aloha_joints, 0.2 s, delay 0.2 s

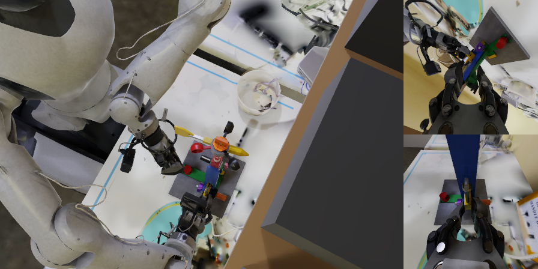R joints -4 -64 -57 -46 -40 -41 -63, 455 -124 99, -2 93 -38, 100 2 -1, 14. L joints -7 -90 29 -110 65 -12 -71, 348 -94 175, 64 -27 -72, -35 73 -59, 27. Camera 508 -254 1199, -13 26 -96, 90 44 0
[-0.121, -1.568, 0.502, -1.919, 1.139, -0.204, -1.236, 0.22, -0.068, -1.108, -0.997, -0.803, -0.698, -0.717, -1.100, 0.12]

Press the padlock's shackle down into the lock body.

[-0.121, -1.568, 0.502, -1.919, 1.139, -0.204, -1.236, 0.23, -0.066, -1.117, -0.989, -0.820, -0.680, -0.710, -1.076, 0.00]
